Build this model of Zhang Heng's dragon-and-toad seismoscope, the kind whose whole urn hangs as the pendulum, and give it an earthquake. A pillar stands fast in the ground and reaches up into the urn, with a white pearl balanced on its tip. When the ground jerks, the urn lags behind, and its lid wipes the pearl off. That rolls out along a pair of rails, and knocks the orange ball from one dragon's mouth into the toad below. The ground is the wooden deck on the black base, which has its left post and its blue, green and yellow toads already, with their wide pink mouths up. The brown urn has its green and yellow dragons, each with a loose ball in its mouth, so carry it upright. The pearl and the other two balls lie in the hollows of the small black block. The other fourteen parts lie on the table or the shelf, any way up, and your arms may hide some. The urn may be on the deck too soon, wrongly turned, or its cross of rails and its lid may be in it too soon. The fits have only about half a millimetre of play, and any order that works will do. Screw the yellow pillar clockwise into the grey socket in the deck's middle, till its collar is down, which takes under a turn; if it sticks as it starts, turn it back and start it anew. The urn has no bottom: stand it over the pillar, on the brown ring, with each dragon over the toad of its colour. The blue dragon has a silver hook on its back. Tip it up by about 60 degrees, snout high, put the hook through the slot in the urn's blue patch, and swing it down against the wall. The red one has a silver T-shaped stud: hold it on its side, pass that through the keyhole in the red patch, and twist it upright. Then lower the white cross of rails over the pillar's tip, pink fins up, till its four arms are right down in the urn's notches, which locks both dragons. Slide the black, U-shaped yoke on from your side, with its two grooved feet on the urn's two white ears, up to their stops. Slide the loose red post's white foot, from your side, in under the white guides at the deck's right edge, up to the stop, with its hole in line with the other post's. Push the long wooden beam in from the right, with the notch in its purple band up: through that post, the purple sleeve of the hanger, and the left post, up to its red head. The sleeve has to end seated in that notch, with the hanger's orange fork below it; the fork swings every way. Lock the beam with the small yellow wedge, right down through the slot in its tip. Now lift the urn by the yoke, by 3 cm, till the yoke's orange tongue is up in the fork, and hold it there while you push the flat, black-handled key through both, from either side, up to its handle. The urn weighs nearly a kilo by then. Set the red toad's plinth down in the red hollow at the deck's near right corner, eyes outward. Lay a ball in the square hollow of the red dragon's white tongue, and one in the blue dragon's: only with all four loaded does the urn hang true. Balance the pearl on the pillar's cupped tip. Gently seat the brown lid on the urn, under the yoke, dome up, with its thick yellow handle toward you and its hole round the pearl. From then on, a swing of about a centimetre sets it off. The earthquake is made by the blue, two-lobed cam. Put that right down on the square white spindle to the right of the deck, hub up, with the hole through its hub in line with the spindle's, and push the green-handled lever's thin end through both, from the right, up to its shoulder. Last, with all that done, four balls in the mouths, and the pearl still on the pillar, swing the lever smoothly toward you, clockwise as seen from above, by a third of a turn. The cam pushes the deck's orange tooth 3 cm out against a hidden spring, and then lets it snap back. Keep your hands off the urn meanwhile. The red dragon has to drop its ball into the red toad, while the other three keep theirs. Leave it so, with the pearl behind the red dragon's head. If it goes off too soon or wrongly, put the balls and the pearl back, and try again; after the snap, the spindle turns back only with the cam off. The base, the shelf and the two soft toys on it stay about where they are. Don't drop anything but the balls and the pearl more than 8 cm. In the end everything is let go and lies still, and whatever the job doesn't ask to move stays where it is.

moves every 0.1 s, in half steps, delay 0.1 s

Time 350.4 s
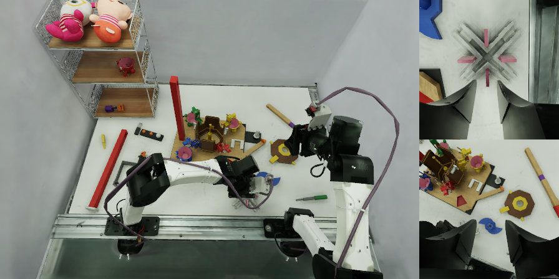C559 R577665351471556577595507530048 L541728323550586493485501401035

L501512498
L494512498497494503500
L490512497496494505500
L488512497496496505500
L490510497498496506500
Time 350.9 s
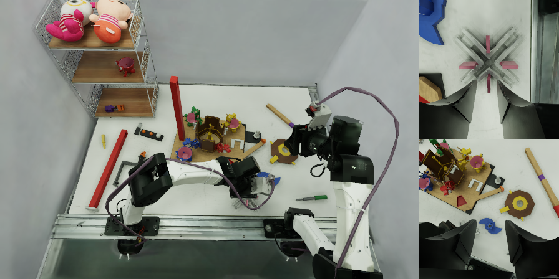C559 R577665351471556577595507530048 L542729323551586493485501401035

L490508497499496504500
L490508497
L490508497
L491508495
L491508495
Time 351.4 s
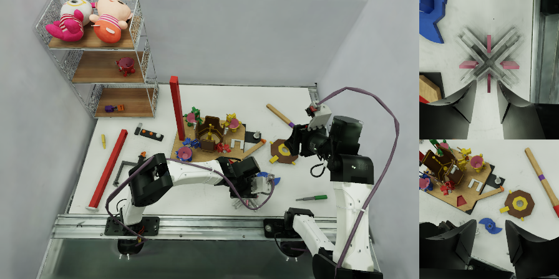C559 R577665351471556577595507530048 L542729323550586494487501401035

L493506496
L496502499
hold
hold
L500498500500500500465
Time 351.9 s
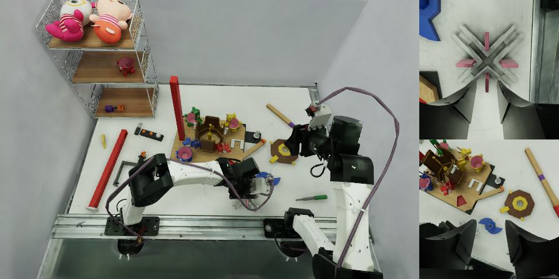C559 R577665351471556577595507530048 L541730323549587494487500401035

L500498500500500500465
L500498500500500500478
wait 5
L498496499
L496494499
L494482498499500504497
L490472497
L492448498
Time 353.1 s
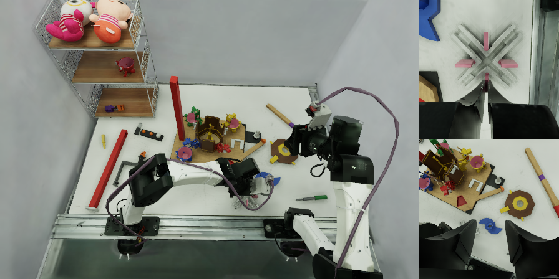C559 R577665351471556577595507530048 L540730322549587494487500401004

L496424499
L502416501
L513412506503500490497
L513426504503500488497
L512442503503500488497
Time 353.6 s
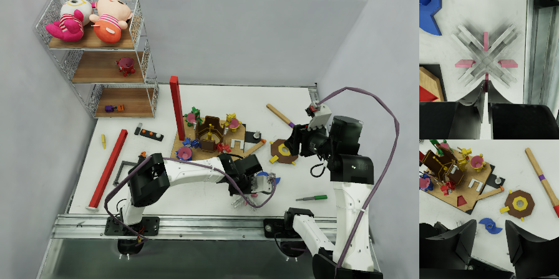C559 R577665351471556577595507530048 L539723322545589493487498401004

L512452503503500488497
L515456506503500488497
L515456506503500488497
L517456505503500488497
L517458507503500488497
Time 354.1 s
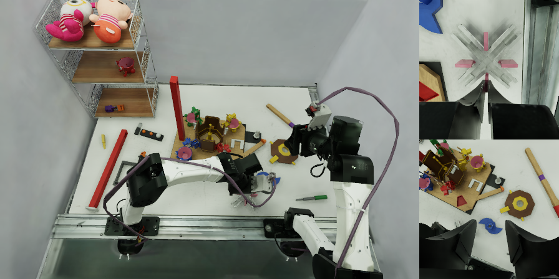C559 R577665351471556577595507530048 L539722322545589493487498401004

L513466506503500490497
L506484502
hold
L498510499
L498510499
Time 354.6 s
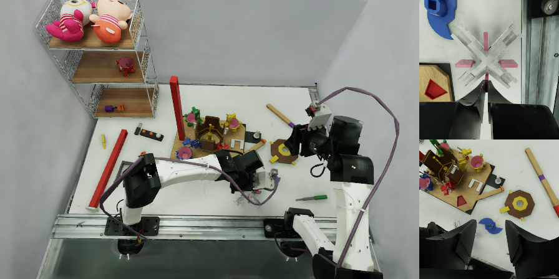C559 R577665351471556577595507530048 L541716323550587494487501401004

L500510500
L500510500
L500510500
L499510498
L499510498
L499510498
L500508500
L493504504499496504497
L485498508498492508497
L471470523497478510497
L461442537496466513497
L448406558499450512497
L436378573499440510497
L415366572500434508497
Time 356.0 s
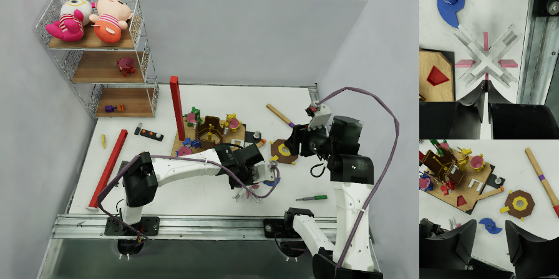C559 R577665351471556577595507530048 L537707329546589500504498400004

L399358563502432509497
L389362560502428507497
L389368562503422505497
L394398580503412505497
L398424596503402505497
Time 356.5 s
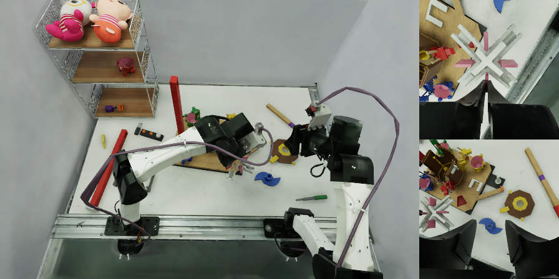C559 R577665351471556577595507530048 L523683342541589519545499411004

L408450611503396503497
L417470624503394503497
L436502632504398501497
L447524635506404502497
L460542620506418502497
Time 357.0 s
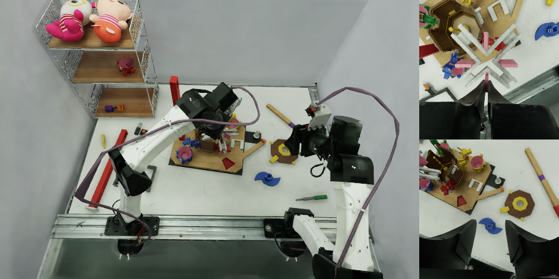C559 R577665351471556577595507530048 L511677365525588541587498451004

L471542610508432500497
L479530583508450500497
L485516567511464499497
L491500547513478497497
L493492531513486497497
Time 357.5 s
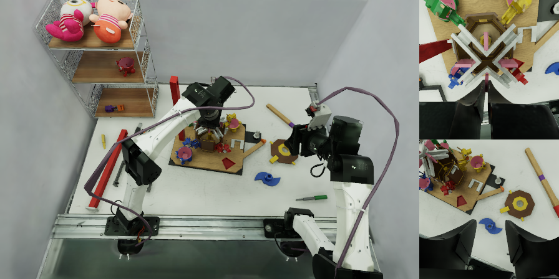C559 R577665351471556577595507530048 L508685377511589544597500477004

L494488527511490499497
L492490523510490501497
L490490520510492501497
L488494520508492502497
L489496518508494502497
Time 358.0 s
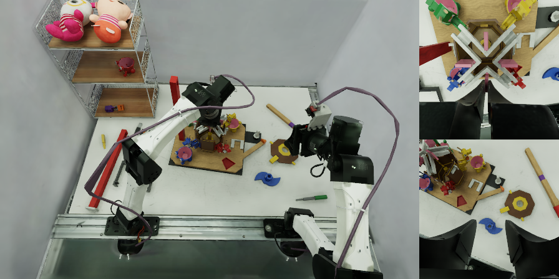C559 R577665351471556577595507530048 L508684379511588547598499480004

L492496512506496502497
L496496507
hold
hold
hold
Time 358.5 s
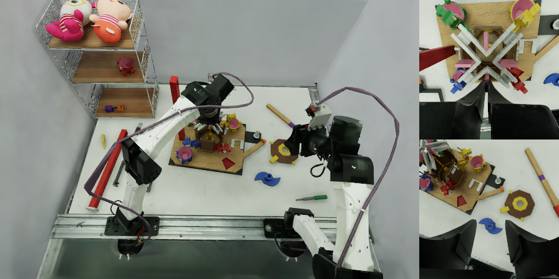C559 R577665351471556577595507530048 L507684381509586550598500482004

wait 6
L501502498
hold
L502504501
L504508501
L504512501
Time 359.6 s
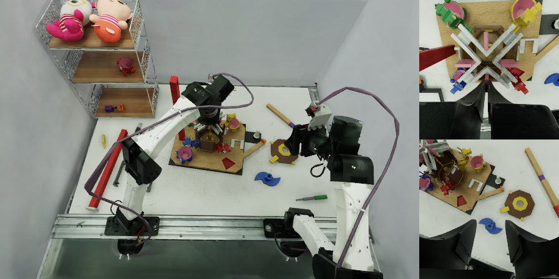C559 R577665351471556577595507530048 L507685381508587549598501482004

L502514501
L502506501
L502498499
L502486501504500495497
L502482501504500495497
